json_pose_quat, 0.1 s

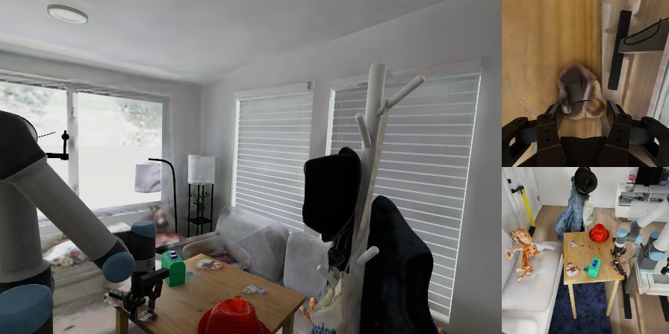R 315 83 20, 0 -1 -100, -99 -13 0, 51. Camera -48 -754 608, 71 70 -10, 71 -70 5
{"arm": {"position": [0.315, 0.083, 0.020], "rotation": [0.003, 0.753, -0.658, 0.001], "gripper": 0.051}}

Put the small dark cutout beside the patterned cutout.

{"arm": {"gripper": 0.064}}
